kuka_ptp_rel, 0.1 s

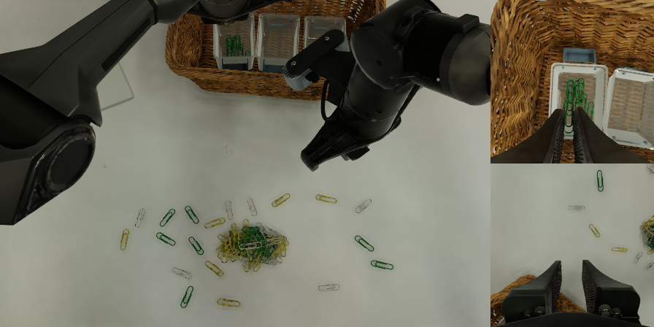R joints 32 106 -67 -4 52 -4, 306 -129 108, 6 0 -100, -60 80 -4, 22. L joints -34 140 -127 15 63 -43, 494 22 121, 38 0 -93, 3 -100 1, 6. Camera -8 -1 724, 43 0 -91, -2 -100 -1

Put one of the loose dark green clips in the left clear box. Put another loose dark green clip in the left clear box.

R: PTP_REL {A1 0.51, A2 -0.69, A3 1.93, A4 0.06, A5 -0.72, A6 -0.96}
R: GRIP(22.6)
L: PTP_REL {A1 0.18, A2 2.20, A3 -1.71, A4 0.15, A5 -0.29, A6 0.01}
L: GRIP(0.0)
